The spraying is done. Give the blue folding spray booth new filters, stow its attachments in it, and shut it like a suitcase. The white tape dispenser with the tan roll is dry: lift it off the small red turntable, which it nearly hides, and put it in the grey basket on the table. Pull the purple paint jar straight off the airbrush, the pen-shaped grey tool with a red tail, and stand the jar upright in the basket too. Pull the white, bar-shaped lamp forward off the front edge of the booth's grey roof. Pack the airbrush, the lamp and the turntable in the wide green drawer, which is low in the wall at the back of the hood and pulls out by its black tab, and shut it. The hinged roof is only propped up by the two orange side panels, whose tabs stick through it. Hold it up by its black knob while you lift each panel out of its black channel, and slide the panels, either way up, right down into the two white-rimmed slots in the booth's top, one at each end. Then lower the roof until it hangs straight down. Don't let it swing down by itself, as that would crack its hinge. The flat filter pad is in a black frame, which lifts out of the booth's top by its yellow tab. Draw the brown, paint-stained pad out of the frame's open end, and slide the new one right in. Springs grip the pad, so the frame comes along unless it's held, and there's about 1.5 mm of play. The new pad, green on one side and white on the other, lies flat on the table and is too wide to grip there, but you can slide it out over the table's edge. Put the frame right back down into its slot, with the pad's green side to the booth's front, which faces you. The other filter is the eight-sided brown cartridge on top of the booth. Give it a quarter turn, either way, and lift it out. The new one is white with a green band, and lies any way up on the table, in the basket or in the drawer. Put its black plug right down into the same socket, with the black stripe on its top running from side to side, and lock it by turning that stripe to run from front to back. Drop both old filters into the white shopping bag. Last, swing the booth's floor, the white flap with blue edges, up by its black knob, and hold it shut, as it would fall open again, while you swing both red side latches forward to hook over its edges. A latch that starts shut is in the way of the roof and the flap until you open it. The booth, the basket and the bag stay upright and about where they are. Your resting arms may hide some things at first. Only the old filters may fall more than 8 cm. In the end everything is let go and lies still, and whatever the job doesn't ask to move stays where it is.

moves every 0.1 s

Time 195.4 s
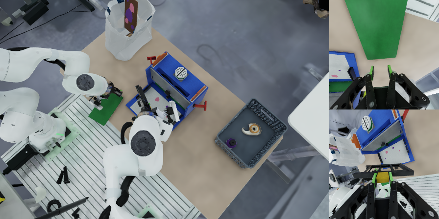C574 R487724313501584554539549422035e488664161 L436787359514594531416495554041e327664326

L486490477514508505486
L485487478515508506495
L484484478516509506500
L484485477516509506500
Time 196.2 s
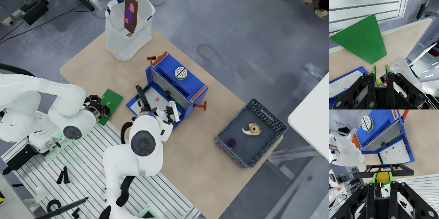C574 R487724313501584554539549422035e488664161 L424776340511575566439453564031e317665322

L486491478515509505500
L487494480515508505500
L488499482515508506500
L490502482515509506500
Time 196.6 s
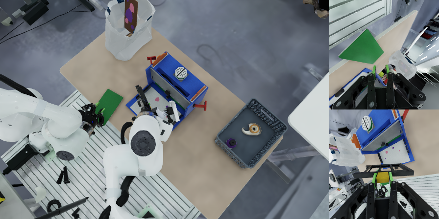C574 R487724313501584554539549422035e488664161 L419775331515560579453434559031e320665319

L491505484515509506500
L491505485515509505500
L492505484515509505500
L492504484516510505500
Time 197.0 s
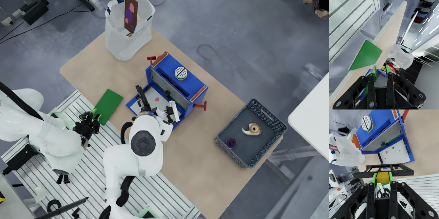C574 R487724313501584554539549422035e488664161 L415777325521545587466420550031e328663314

L492503484516509505500
L492504484515509505500
L493504483514509505500
L492504483515510505500
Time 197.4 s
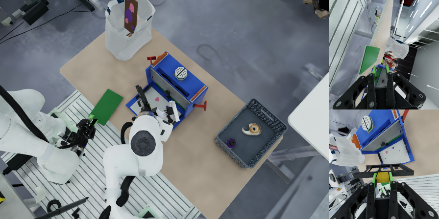C574 R487724313501584554539549422035e488664161 L411779318532525592483407531031e342663303

L494508485515510505500
L496513488515510505500
L499519494514509505500
L501520496512508504500
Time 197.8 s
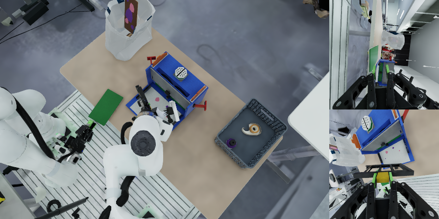C574 R487724313501584554539549422035e488664161 L408785314542510590494401514031e355667292

L502515497509506502500
L502511498505504501500
L502509498503503501500
L502509499502502500500
